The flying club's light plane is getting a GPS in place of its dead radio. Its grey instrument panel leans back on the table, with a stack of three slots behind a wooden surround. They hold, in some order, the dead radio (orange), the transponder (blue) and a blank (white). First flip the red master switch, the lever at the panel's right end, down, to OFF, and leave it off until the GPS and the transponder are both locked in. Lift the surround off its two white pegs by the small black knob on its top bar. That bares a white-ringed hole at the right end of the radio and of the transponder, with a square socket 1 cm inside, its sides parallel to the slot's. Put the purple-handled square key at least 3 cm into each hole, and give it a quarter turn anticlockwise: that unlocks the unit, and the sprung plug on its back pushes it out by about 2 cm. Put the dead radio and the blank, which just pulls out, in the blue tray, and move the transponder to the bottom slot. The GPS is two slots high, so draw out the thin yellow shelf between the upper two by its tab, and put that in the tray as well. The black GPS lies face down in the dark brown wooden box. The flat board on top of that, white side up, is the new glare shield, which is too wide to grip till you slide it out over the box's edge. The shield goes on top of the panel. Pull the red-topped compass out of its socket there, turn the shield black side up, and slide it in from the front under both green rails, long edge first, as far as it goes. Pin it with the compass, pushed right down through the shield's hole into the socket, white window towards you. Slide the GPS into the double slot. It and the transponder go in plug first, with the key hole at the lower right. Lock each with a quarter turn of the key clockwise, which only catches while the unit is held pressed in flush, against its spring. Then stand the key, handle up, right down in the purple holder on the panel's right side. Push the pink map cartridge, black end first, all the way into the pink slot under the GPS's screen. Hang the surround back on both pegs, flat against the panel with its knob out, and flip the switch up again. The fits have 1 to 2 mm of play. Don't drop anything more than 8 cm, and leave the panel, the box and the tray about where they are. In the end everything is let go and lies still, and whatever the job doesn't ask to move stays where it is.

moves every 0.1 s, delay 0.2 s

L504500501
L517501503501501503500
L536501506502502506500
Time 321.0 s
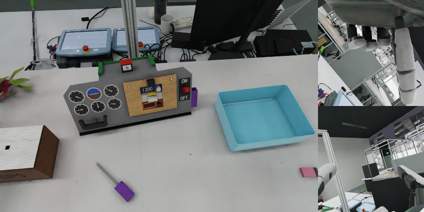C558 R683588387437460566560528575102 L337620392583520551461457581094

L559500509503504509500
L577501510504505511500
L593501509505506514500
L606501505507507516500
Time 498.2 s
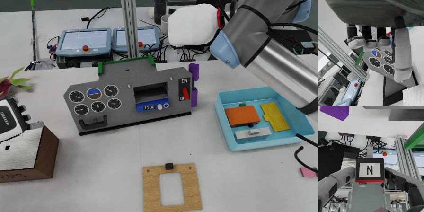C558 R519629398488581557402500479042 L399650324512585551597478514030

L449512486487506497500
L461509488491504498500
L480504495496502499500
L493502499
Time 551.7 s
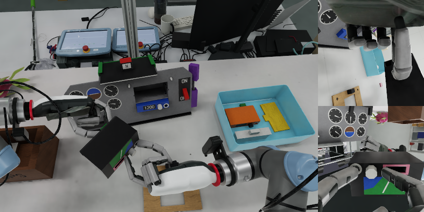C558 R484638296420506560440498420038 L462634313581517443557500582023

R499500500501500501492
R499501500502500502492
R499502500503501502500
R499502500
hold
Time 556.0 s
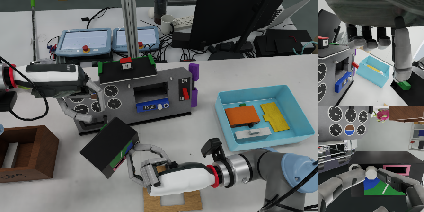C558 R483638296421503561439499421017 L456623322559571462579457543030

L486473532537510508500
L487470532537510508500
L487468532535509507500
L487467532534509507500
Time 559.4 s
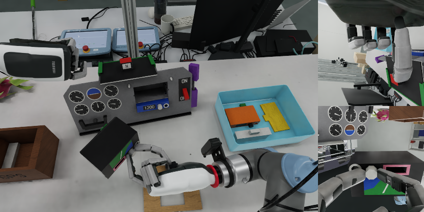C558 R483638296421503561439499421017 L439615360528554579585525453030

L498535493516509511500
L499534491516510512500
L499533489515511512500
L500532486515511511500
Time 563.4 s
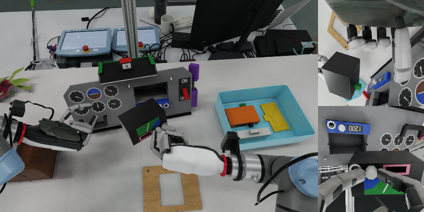C558 R501652320448522582415500447017 L443655338561514578529588462031

R516518543490526497490
R514512529494519498490
R507506513497509499490
R502502503
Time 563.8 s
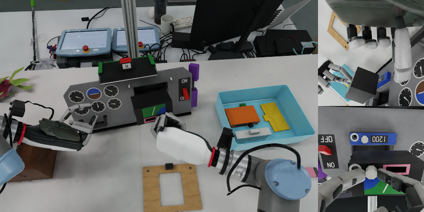C558 R506658335474534591404498474017 L443655338561514578529588462031

hold
hold
hold
R499502506501500501490
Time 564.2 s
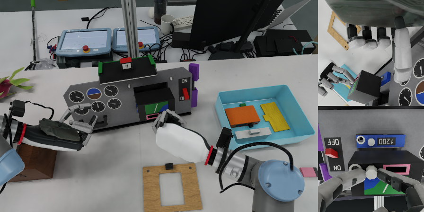C558 R507659337479536591402498478017 L443655338561514578529588462031

R498505512
R497506513502499501490
R497504512
R497504512
R497504513
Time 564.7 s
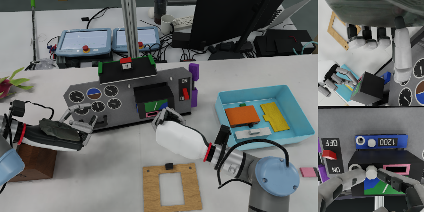C558 R507660341478534591403498478017 L443655338561514578529588462031

R496504513
R496504513
R496505515
R497503511
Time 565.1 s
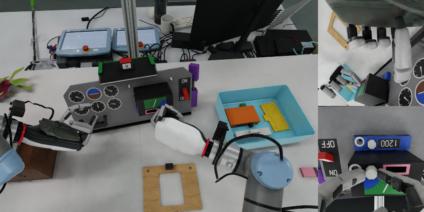C558 R506662345478534592403498477017 L443655338561514578529588462031

R497504510
R497503509
R497504512
R498502508
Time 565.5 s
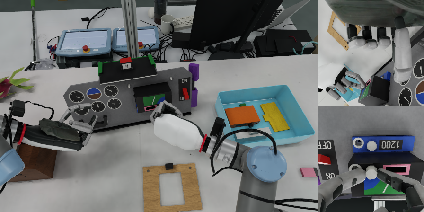C558 R505663349478534592403498477017 L443655338561514578529588462031

R498502507
R498502507
R497503508
R498503508
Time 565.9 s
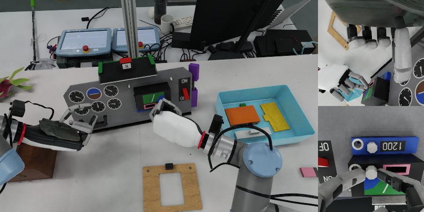C558 R504664352478534592403498477017 L443655338561514578529588462031

R498502507
R498502507
R498502505
R498502504
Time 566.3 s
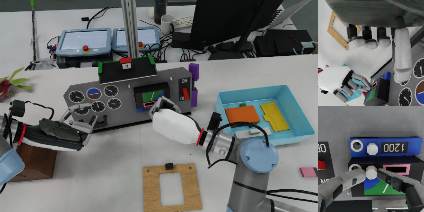C558 R503665355478534592403498477017 L443655338561514578529588462031

R499501504
R499501504
R499501504
R498501504
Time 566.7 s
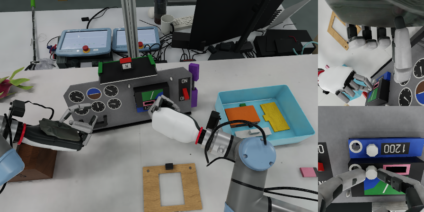C558 R503666356478534592403498477017 L443655338561514578529588462031

R498501504
R499501503
R499501503
R499501503
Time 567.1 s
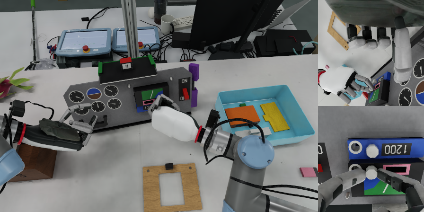C558 R503666357478534592403498477017 L443655338561514578529588462031

R499501503
R499501502
R499501503
R499501503
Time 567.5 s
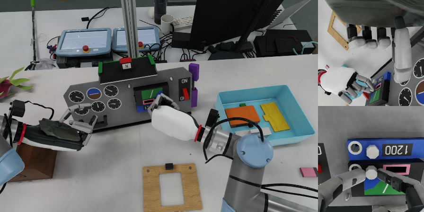C558 R503667358478534592403498477017 L443655338561514578529588462031

R499501503
R499501502
R499501502
R499501502
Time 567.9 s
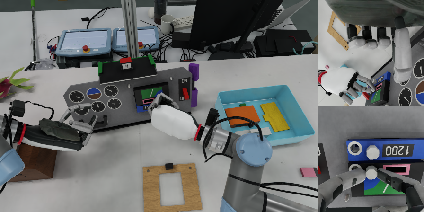C558 R502667359478534592403498477017 L443655338561514578529588462031

hold
hold
hold
hold
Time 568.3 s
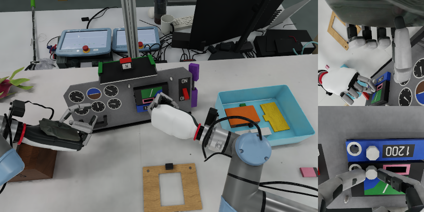C558 R502667360478534592403498477017 L443655338561514578529588462031

R500500500500500500526
R500500500500500500526
R500500500500500500520
R500500500500500500507
R500500500500500500505
R500500500500500500505
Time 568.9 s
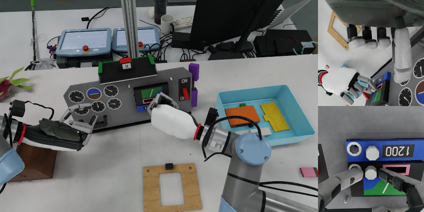C558 R502667360478534592403498477026 L443655338561514578529588462031

R500500500500500500505
R500500500500500500505
R500500500500500500505
R500500500500500500505
R500500500500500500505
R499499500499500499505
R496496500495497497505
R494491500489494494505
R496484497482492492505
R504480491477493490505
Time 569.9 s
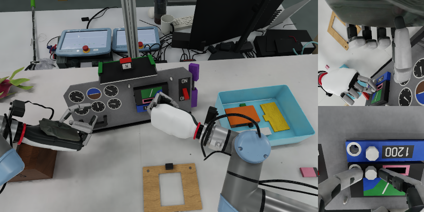C558 R502668360478536591403499477026 L443655338561514578529588462031

R514478482474494488505
R524476474473496487505
R529475469475498488505
R528477470479500491505
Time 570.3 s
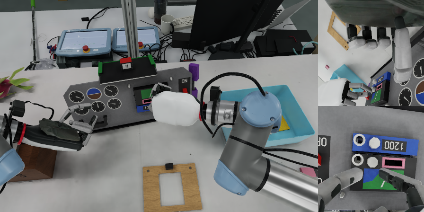C558 R504661356477564573406504467027 L443655338561514578529588462031

R519484479486500494505
R509492490493500498505
R502497497498500500505
hold
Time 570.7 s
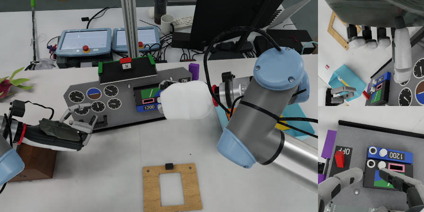C558 R513654347485582555407507465027 L443655338561514578529588462031

hold
hold
R505500510497503498500
R518494534490513494500
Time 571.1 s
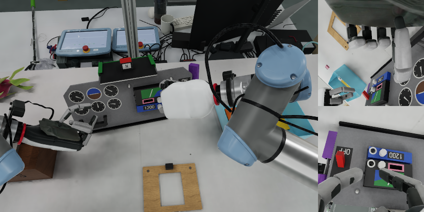C558 R513653346485582555406506465027 L443655338561514578529588462032

R534478561481527490500
R545453573474538490500
R545430564472543492500
R537420545475540496500
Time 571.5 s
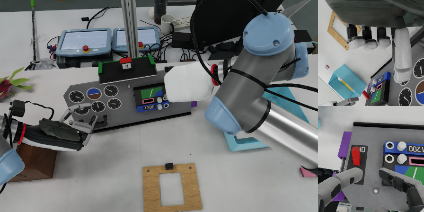C558 R521650360502590543402510484027 L443655338561514578529588462032

R522435524483529498500
R509466509492514500500
R502491502498504500500
hold
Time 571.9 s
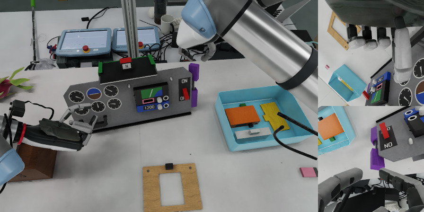C558 R534626375520597511404517524027 L443655338561514578529588462032

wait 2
R500504503499501500500
R498514511496506500500
R497527520492512500500
R494535525489516501500
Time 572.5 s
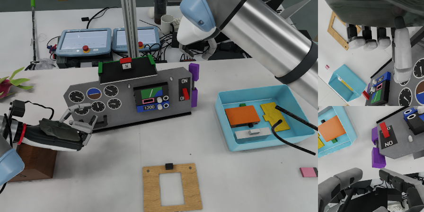C558 R534626376520598509405518527027 L443655338561514578529588462032

R496537523489517501500
R497533518490515501500
R498522511493511500500
R498511505497505500500
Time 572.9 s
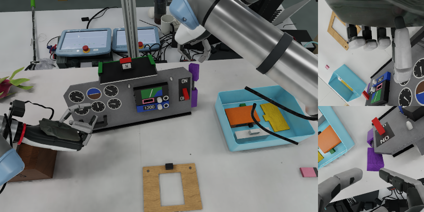C558 R534638384520598492412521542027 L443655338561514578529588462032

R497502501
R497500499
hold
hold
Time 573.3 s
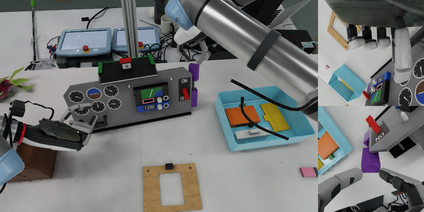C558 R533642386519597487415523547027 L443655338561514578529588462032

hold
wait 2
L510502505
L536508519
L572514535
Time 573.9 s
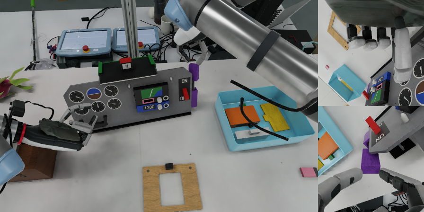C558 R533642386519597487415523547027 L443655338561514578529588462032

L602515543
L614510538
L605504528
L575500516
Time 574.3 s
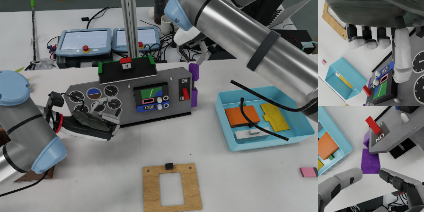C558 R533642386519597487415523547027 L468660350560514578529588462032

L536498507
L510499501
hold
hold
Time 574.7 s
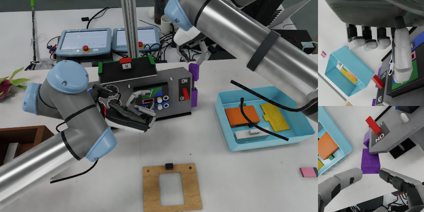C558 R533642386519597487415523547027 L492660356561514578529588462032

hold
R500501501498500501513
R501503502496499501513
R501505502495499501518
R501503503497499501515
R500502502498500501510
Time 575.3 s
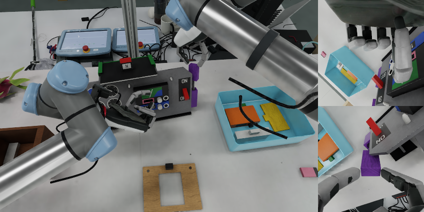C558 R533644386519597485414524546034 L492660356561514578529588462032

R500501502499500500506
R501502501500500500505
R500502501501500500505
R500504500500500500505
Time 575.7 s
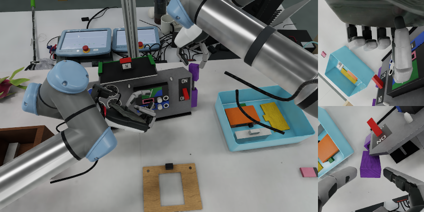C558 R534645386519596481414525544044 L492660356561514578529588462032

R501505499499500500505
R501504499500500500505
R498502500500500501505
R500503500500500500505
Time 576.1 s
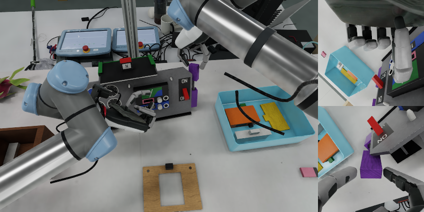C558 R535647386519596481414525544044 L492660356561514578529588462032

R500504499500500500505
R499501500501500500505
R499502500500500500505
R501503499500500500505
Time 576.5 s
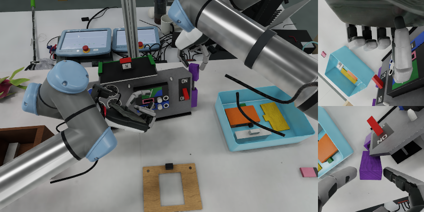C558 R535648386518596481414525545044 L492660356561514578529588462032

R500503499500500500505
R498501500500500500505
R501503500500500500505
R499502499500500500505
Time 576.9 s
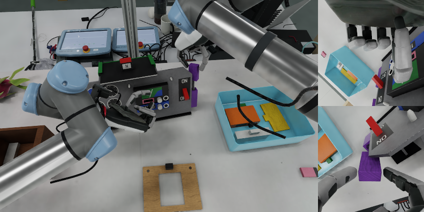C558 R535649386518597482414525545044 L492660356561514578529588462032

R498501499501499501505
R500503499500500500505
R500503500500500500505
R500503500500500500505
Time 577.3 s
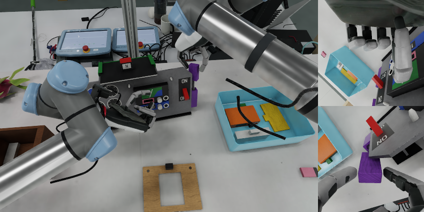C558 R535650386518597482414525545044 L492660356561514578529588462032

R499500500500500500505
R498499500500500500505
R499500500500500500505
R498499500500500500505
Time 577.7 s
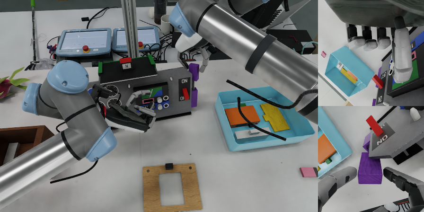C558 R535650385518597482414525545044 L492660356561514578529588462032

R498499500500500500505
R500500500500500500505
R500500500500500500505
R499499500500500500505
